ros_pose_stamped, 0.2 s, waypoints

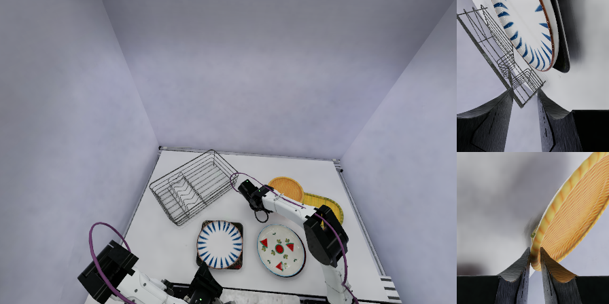R 384 -133 85, 53 -45 -72, 61 -38 69, 11. L 88 165 110, 78 -22 -59, -49 36 -79, 27. Camera -55 75 896, 68 4 -73, 7 -100 1
right_pose: {position: {x: 0.3843, y: -0.1329, z: 0.0846}, orientation: {x: 0.820, y: 0.432, z: 0.139, w: 0.350}}
right_gripper: {position: 0.0109}
left_pose: {position: {x: 0.0880, y: 0.1655, z: 0.1098}, orientation: {x: -0.458, y: 0.764, z: -0.330, w: 0.313}}
left_gripper: {position: 0.0272}

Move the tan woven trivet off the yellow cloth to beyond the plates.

right_pose: {position: {x: 0.3856, y: -0.0932, z: 0.0905}, orientation: {x: 0.765, y: 0.522, z: 0.199, w: 0.322}}
right_gripper: {position: 0.0000}
left_pose: {position: {x: 0.0879, y: 0.1655, z: 0.1097}, orientation: {x: -0.458, y: 0.764, z: -0.329, w: 0.313}}
left_gripper: {position: 0.0278}
